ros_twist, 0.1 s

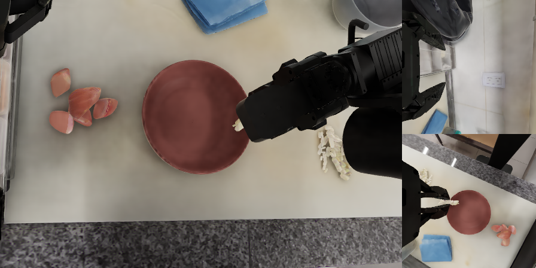R 289 -132 99, -1 1 -100, 91 41 -1, 12. L 487 231 188, 95 -13 -28, -14 -99 -2, 95. Camera 147 193 716, 17 -35 -92, -6 -94 34

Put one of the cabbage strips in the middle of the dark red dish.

right_twist: {linear: {x: 0.018, y: 0.193, z: -0.113}, angular: {x: 0.03, y: -0.08, z: 0.37}}
right_gripper: {position: 0.000}
left_twist: {linear: {x: 0.000, y: 0.000, z: 0.000}, angular: {x: 0.00, y: 0.00, z: 0.00}}
left_gripper: {position: 0.095}
